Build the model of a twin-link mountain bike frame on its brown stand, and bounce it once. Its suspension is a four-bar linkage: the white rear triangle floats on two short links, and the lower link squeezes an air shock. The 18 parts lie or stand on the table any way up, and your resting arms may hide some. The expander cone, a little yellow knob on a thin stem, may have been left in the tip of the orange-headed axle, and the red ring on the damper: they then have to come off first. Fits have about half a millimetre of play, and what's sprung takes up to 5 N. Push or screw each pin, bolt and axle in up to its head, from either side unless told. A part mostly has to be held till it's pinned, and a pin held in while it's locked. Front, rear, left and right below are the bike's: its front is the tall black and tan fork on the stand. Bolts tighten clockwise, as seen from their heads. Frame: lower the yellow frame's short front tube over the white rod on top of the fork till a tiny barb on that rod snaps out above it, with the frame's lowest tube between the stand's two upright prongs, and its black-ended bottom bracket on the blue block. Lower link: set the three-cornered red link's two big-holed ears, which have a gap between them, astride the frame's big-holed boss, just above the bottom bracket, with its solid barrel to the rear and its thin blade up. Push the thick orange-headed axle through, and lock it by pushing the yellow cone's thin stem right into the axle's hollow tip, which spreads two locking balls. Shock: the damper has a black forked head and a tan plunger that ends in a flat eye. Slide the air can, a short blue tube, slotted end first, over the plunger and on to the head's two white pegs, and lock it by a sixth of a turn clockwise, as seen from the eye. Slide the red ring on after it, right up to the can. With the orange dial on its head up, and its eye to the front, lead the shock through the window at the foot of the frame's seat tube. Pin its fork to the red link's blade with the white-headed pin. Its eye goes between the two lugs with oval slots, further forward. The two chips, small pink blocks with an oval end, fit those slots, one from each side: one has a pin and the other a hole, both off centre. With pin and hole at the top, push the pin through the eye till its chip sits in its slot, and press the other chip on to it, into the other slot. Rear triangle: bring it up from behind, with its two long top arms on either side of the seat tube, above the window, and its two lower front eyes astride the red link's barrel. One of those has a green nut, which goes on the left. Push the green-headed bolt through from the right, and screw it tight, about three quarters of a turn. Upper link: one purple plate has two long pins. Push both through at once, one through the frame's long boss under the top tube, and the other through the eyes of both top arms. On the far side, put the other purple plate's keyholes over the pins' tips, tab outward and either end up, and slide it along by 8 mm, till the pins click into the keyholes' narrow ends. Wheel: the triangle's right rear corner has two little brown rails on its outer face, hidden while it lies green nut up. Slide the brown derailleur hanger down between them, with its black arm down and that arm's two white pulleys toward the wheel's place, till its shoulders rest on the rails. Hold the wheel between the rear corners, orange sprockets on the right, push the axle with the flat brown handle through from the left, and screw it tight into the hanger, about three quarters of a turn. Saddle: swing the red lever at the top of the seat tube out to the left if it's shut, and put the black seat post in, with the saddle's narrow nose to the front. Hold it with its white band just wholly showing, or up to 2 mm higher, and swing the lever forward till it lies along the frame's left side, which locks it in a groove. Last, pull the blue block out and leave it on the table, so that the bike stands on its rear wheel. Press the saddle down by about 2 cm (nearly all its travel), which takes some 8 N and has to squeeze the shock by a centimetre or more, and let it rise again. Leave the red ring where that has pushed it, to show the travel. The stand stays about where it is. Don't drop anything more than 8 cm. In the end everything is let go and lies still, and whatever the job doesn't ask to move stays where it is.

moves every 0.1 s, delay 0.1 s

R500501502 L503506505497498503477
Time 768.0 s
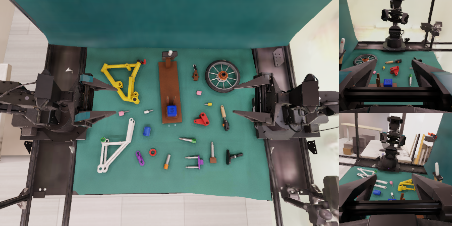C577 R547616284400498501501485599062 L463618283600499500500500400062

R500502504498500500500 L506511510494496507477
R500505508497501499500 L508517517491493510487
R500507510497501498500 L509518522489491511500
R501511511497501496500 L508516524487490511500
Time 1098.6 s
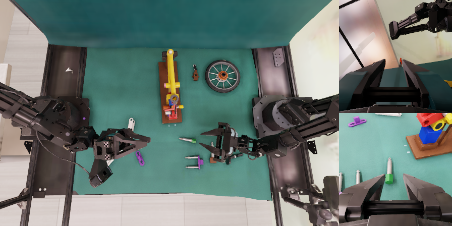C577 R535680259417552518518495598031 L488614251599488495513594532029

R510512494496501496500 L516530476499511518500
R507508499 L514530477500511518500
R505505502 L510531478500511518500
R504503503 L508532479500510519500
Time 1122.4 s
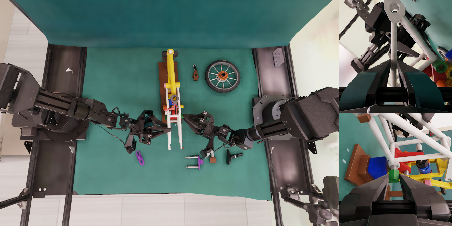C577 R516671283411512544497402520016 L503658268598518488495571570007

R496500499
R496500499
R496500499
R500500500
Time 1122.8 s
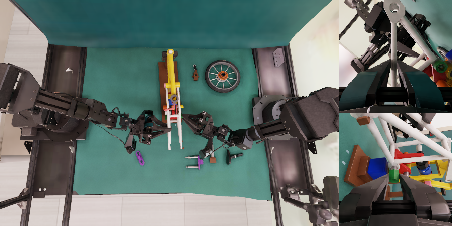C577 R515671283411512544497402520016 L503658268598518488495571570007

R500500500
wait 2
R500500500500500500514
R500500500500500500512
R500500500500500500510
hold
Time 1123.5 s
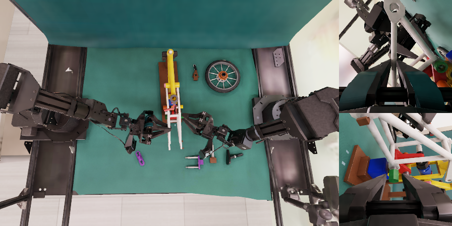C577 R515671283411512544497402520027 L503658267598518488495571570007

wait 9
R506499496
R512498493
R517496490502498500500
R519493487503496500500
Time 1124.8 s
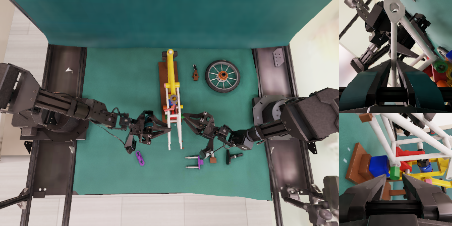C577 R517671283411513545496402520027 L503658267598518488495571570007

R513492490505493499500
R507493493508490498500
R503494496509489497500
R502495498509490497500
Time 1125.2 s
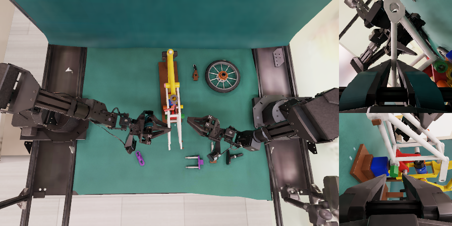C577 R520670279408512537493401513027 L503658267598518488495571570007

R502496497509490497500
R503497496509489497500
R504497496509488497500
R505497496510488497500
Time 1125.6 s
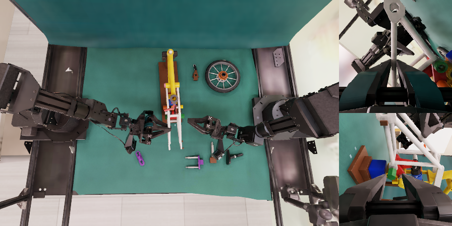C577 R520669278404512525488401499027 L503658268598518488495571570007

R505498496511488498500
R504498496511487498500
R503498500511488500500
R501497502511489501500
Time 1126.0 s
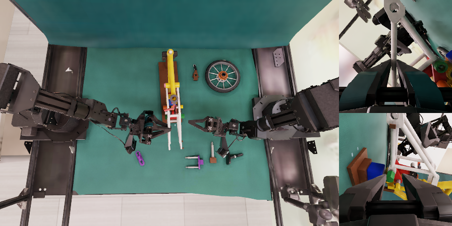C577 R521668277401511512487402484027 L503658267598518488495571570007

R501498502511489501500
R502501501511489501500
R504502501510490501500
R505503500509490501500
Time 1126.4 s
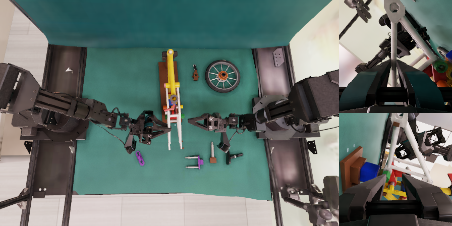C577 R520667278400508502492405471027 L503658268598518488495571570007

R505508508506491505500
R504511515503494507500
R504509515501497506500
R497505508500498504500
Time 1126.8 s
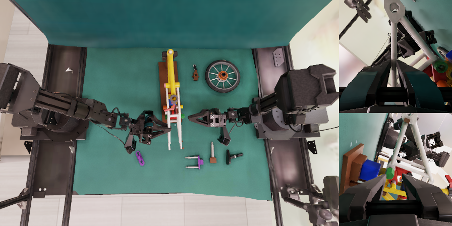C577 R521670282400502494500407464027 L503658268598518488495571570007

R491502502500498503500
R489502501
R492501502499499502500
R494501500
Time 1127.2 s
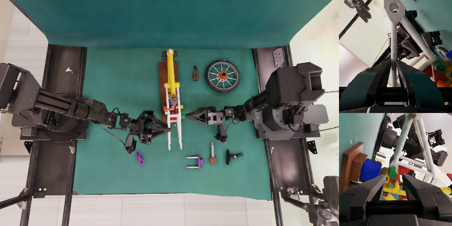C577 R518671282400499492504407464027 L503658268598518488495571570007

R493501501
R492500500
R492501499
R493501499
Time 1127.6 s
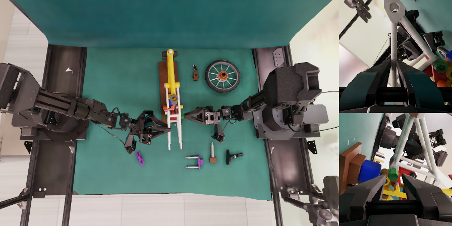C577 R516671283400498492505407464027 L503658268598518488495571570007

R496501499
hold
hold
hold
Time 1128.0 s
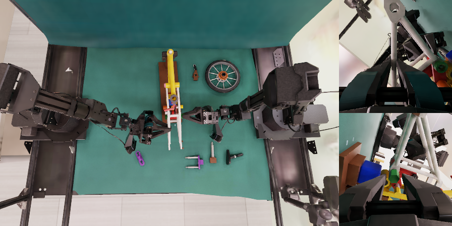C577 R514671283400498492504407464027 L503658268598518488495571570007

hold
hold
hold
hold
hold
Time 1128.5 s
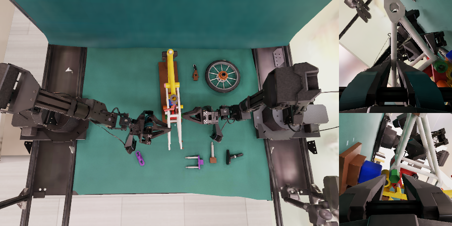C577 R514671283400498492504407465027 L503658268598518488495571570007

hold
hold
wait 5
R500499500500500500474
R500500500501500500473
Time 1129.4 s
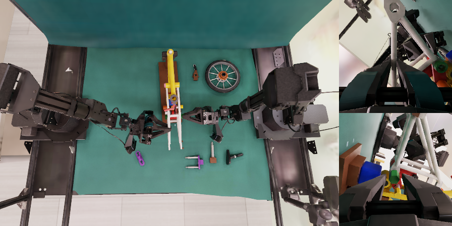C577 R514671283400498492504407465018 L503658268598518488495571570007

R500500500501500500483
R500500500500500500483
R500500500500500500483
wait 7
R500500500478500498490
R499500500457500496490
R497499500444500495490
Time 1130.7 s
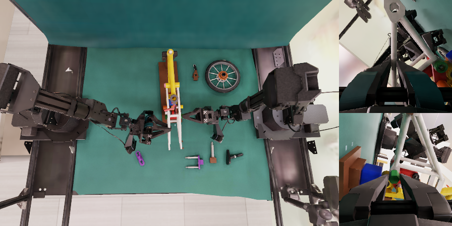C577 R514671283400498492503402481018 L503658267598518488495571570007

R496499499442499495490
R496500499441499496490
R496500499441499496490
R497499500442499496490
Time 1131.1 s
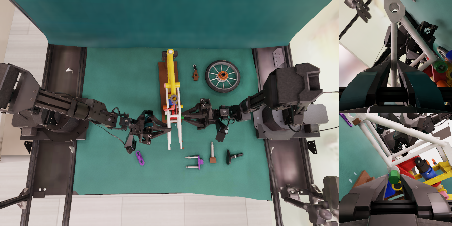C577 R514671283400499492497415553018 L503658267598518488495571570007

R498499500442499496490
R498499500442499496490
R498499500442499496490
R498499500442499495490
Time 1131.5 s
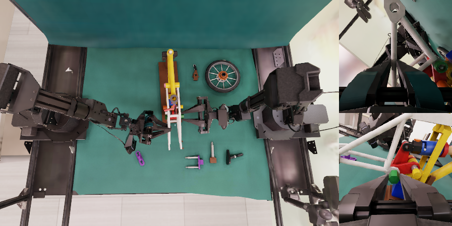C577 R514671283400498492493486599018 L503658267598518488495571570007

R496499500442499496490
R496500500442499495490
R497499500442499496490
R498499501442499496490
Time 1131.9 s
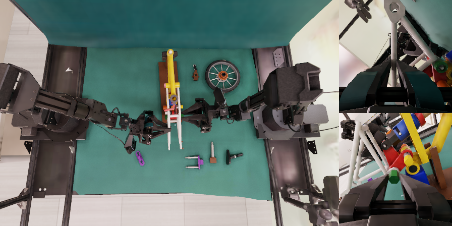C577 R513671283400498492493551586018 L503658267598518488495571570007

R498500500443499496490
R497499501443500496490
R497499501443500496490
R498500501443499496490
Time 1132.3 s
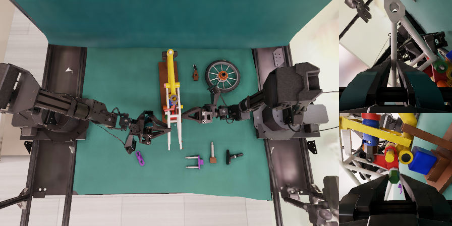C577 R513671283400498492497597525018 L503658267598518488495571570007

R498500500444499496490
R498500500466500497490
R497500500487500499490
R496500500
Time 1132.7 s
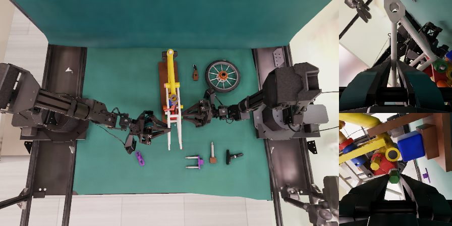C577 R513671283400498492501595467018 L503658267598518488495571570007

R496499500
R500500500500500500490
R500500500
hold
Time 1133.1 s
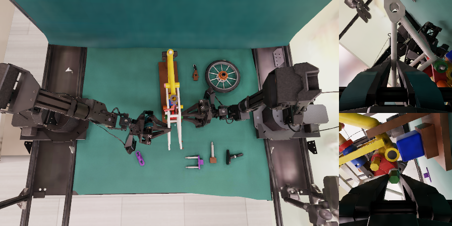C577 R513671283400498493501594465018 L503658267598518488495571570007

hold
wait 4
R500500499501500500514
R500500500501500500510
R500501500500500500508
